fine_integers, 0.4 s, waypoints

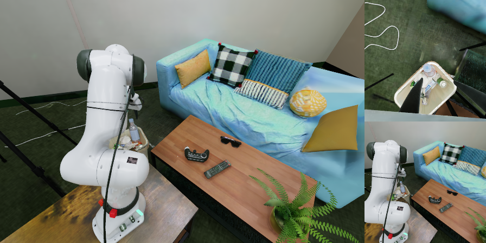R 366 514 59, 3 -1 -100, 45 -89 2, 84. Camera -40 -334 873, 54 47 -70, 67 -75 2
36650,51353,5947,30385,7198,348,8368

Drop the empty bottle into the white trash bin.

35711,50723,10798,30589,7120,-71,8442
